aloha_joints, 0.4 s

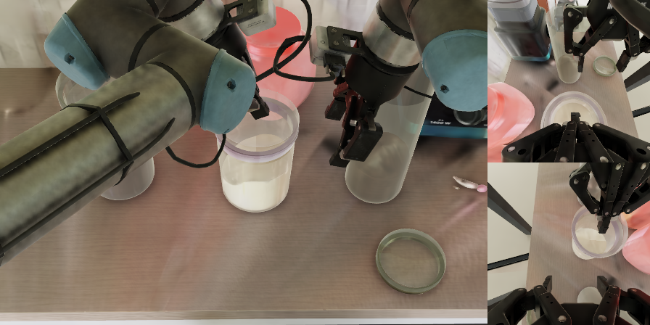R joints 95 -76 89 -104 -74 95, 570 -122 182, 0 27 -96, 100 0 0, 76. L joints 54 -63 77 -120 -111 -128, 624 -20 181, 0 -43 -90, -100 0 0, 0. Camera 12 0 861, 61 0 -79, -1 -100 -1
[0.951, -1.092, 1.340, -2.089, -1.931, -2.241, 0.00, 1.656, -1.325, 1.553, -1.818, -1.296, 1.666, 0.87]

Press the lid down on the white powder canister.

[0.951, -1.099, 1.324, -2.071, -1.931, -2.241, 0.00, 1.656, -1.325, 1.553, -1.818, -1.296, 1.666, 0.87]
